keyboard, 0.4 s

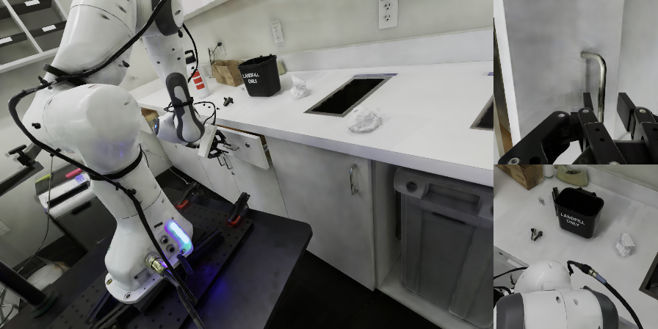R -253 498 998, 54 71 45, -55 70 -45, 31. Camera 373, -16 52 84, 96 30 0

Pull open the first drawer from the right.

> a1 r1 s1 x1
